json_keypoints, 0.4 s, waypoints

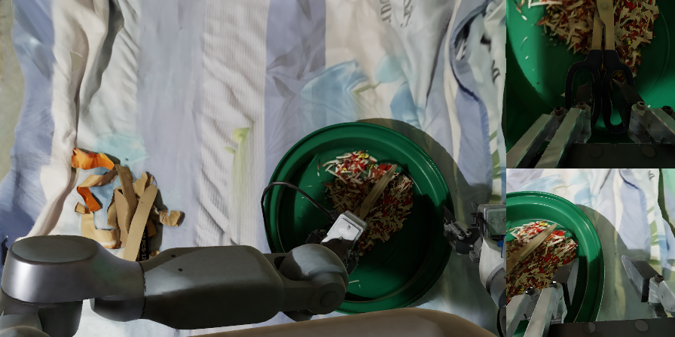R 311 -383 110, 71 0 -70, 0 -100 0, 52. L 287 -171 47, 31 -29 -91, -68 -73 1, 23. Camera 103 12 1201, 29 -4 -96, -12 -99 0
{"right": {"points": [225.4, -383.1, 194.7, 310.6, -347.2, 110.1, 310.6, -419.4, 110.2]}, "left": {"points": [250.0, -135.4, 155.2, 272.3, -186.3, 46.7, 301.3, -154.9, 46.4]}}

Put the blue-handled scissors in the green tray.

{"right": {"points": [225.6, -382.9, 194.8, 310.7, -347.3, 110.1, 310.7, -419.2, 110.3]}, "left": {"points": [248.3, -135.8, 140.4, 278.3, -178.3, 31.8, 291.9, -163.7, 31.6]}}
